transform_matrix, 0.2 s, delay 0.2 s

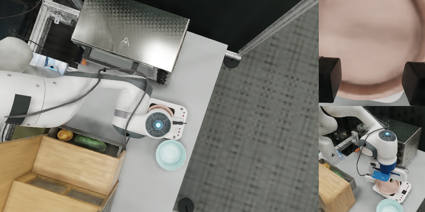R 565 0 95, -2 1 -100, -97 -25 2, 36. Camera 565 26 941, -1 4 -100, 95 31 0
matrix: 0.255 -0.967 -0.020 0.565 -0.967 -0.255 0.007 0.000 -0.012 0.017 -1.000 0.095; gripper: 0.036

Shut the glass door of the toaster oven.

matrix: 0.226 -0.974 -0.006 0.569 -0.974 -0.226 0.006 0.004 -0.007 0.004 -1.000 0.066
